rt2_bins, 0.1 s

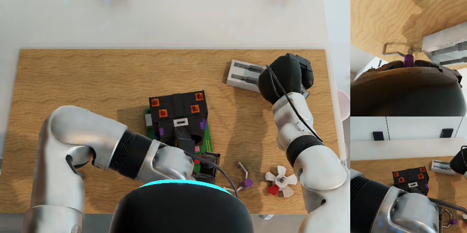R 427 -203 42, 30 -54 -79, 73 66 -17, 14, tips -30 75 133, -27 95 125, -56 40 57. L 268 13 144, 100 -2 -2, -2 -1 -100, 2, tips -2 79 127, 2 87 129, 43 42 57. Camera 0 0 859, 38 4 -92, 9 -100 -1

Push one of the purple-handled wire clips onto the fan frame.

0 127 129 134 130 130 128 255 128 128 128 128 128 128 128 128 128 128 128 128 128 128 128 255 128 128 128 128 128 128 128 128 128
